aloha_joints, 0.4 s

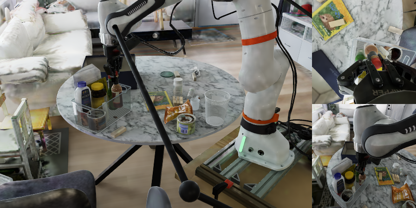R joints 4 20 18 -105 -8 124 0, 594 213 193, -2 -1 -100, -40 92 -1, 27. Camera -421 947 751, 62 -61 -49, -70 -71 -1
[0.067, 0.344, 0.309, -1.824, -0.136, 2.159, 0.001, 0.30]

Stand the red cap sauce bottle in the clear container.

[0.068, 0.395, 0.300, -1.835, -0.154, 2.237, 0.012, 0.14]
